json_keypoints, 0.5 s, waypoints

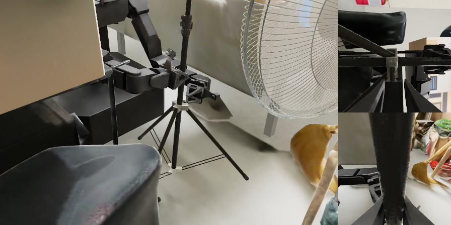R 621 -29 -190, 8 97 -24, 100 -8 3, 21. L 600 19 -323, 32 -94 12, -4 12 99, 30. Camera 1401 -813 394, -61 55 -56, 67 74 0
{"right": {"points": [611.1, -144.6, -160.5, 600.5, -27.0, -190.5, 641.7, -30.2, -189.1]}, "left": {"points": [561.1, 131.5, -337.8, 598.8, 21.8, -298.2, 600.8, 16.0, -348.0]}}

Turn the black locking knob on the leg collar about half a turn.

{"right": {"points": [611.5, -145.2, -160.9, 611.8, -28.5, -190.5, 631.7, -30.1, -189.8]}, "left": {"points": [570.5, 104.7, -340.9, 607.5, -4.8, -299.9, 608.9, -11.4, -349.9]}}
